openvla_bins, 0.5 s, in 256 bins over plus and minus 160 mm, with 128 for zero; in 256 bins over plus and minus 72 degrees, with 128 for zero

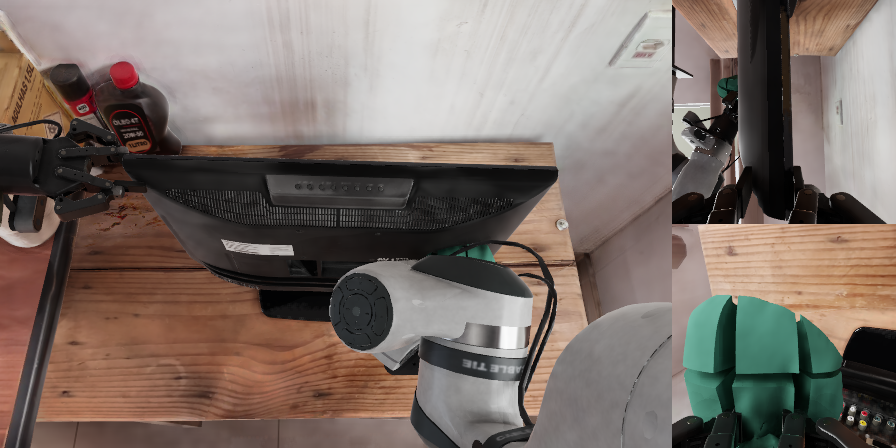R 180 97 772, 45 6 89, -89 14 44, 30. L -258 -67 678, 98 5 20, -3 -93 37, 37. Camera 975, 0 -40 -92

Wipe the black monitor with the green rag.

182 130 161 129 134 125 0 128 128 128 128 128 128 1
